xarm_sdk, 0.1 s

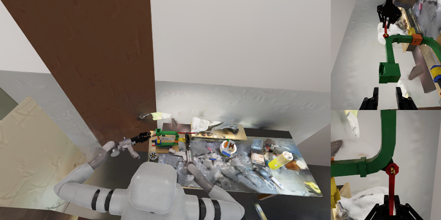R 501 -175 231, 99 8 9, -8 -4 100, 10. L 451 104 251, 52 -85 -10, -14 3 -99, 32. Camera -102 -39 1193, 65 4 -76, 8 -100 2
right.set_servo_cartesian([500.6, -174.6, 231.4, 85.1, -1.9, 94.6])
right.set_gripper_position(117)
left.set_servo_cartesian([451.3, 104.2, 250.8, -95.6, -5.7, -148.3])
left.set_gripper_position(381)

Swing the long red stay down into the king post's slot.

right.set_servo_cartesian([500.3, -174.4, 228.1, 85.0, -4.9, 94.5])
right.set_gripper_position(0)
left.set_servo_cartesian([451.2, 104.4, 250.9, -95.6, -5.6, -148.2])
